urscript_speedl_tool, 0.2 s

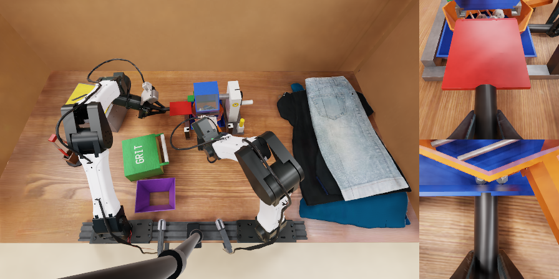R 1 785 413, -6 81 58, 100 0 10, 16. L -197 720 517, 85 53 8, 9 0 -100, 16. Camera 805, 0 89 46, 100 0 0

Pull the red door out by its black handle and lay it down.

speedl(in_tool([-0.010, 0.003, 0.005, 0.01, -0.05, -0.02]), a=5) # right
rq_move(255) # right
speedl(in_tool([0.006, -0.016, -0.028, 0.28, 0.00, -0.13]), a=5) # left
rq_move(254) # left
